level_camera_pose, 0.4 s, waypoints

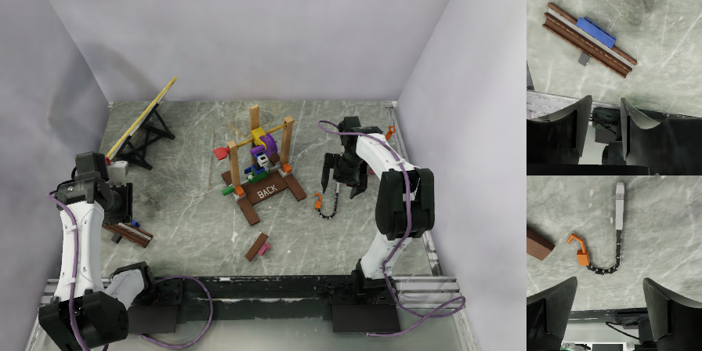R 250 886 476, -3 100 6, 98 4 -20, 82. L -376 810 343, -12 93 34, 99 8 11, 35. Camera 963, 1 86 51, 100 -1 0
R563722369497600506598504480082 L406702336488593534599508511035

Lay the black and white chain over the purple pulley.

R564723366499600500598501480082 L407704335492595530599505511036
